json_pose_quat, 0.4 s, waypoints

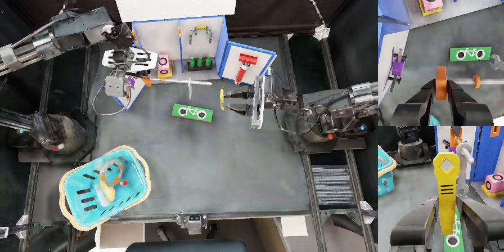R 45 -102 227, 18 97 -17, 98 -19 -2, 19. L 133 136 232, -4 -17 -99, -21 -96 17, 14. Camera -182 14 814, 25 -1 -97, -5 -100 -1
{"right": {"position": [0.045, -0.102, 0.227], "rotation": [0.416, -0.594, -0.482, -0.493], "gripper": 0.019}, "left": {"position": [0.133, 0.136, 0.232], "rotation": [0.085, 0.990, -0.109, -0.013], "gripper": 0.014}}

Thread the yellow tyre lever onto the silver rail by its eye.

{"right": {"position": [0.052, -0.100, 0.222], "rotation": [0.406, -0.599, -0.476, -0.499], "gripper": 0.007}, "left": {"position": [0.133, 0.137, 0.232], "rotation": [0.085, 0.990, -0.110, -0.013], "gripper": 0.000}}
